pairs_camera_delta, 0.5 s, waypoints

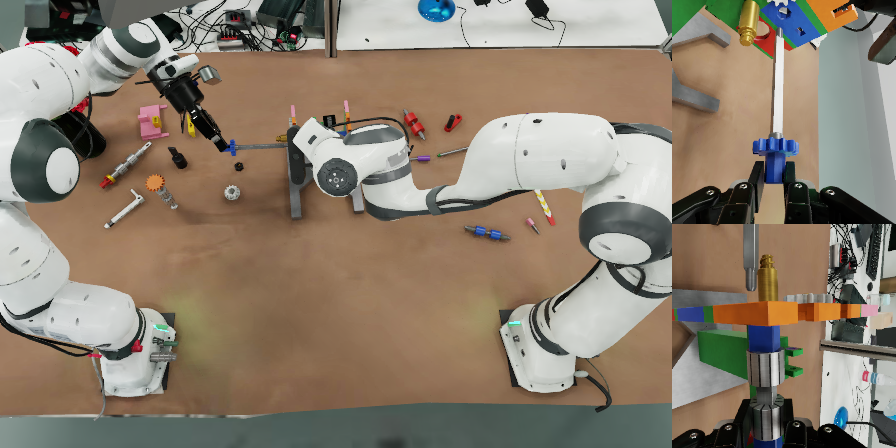R -14 -211 1054, -7 -38 92, -8 -92 -39, 30. L -280 -193 1051, 57 78 24, 9 23 -97, 17. Camera 1172, 0 -39 -92

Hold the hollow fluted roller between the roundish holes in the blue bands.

R: position x=+0 y=+0 z=+0 rotation rx=+0.2 ry=+0.1 rz=-0.2 grip=-30 | L: position x=+10 y=-4 z=-2 rotation rx=-1.4 ry=+1.9 rz=-1.8 grip=-17
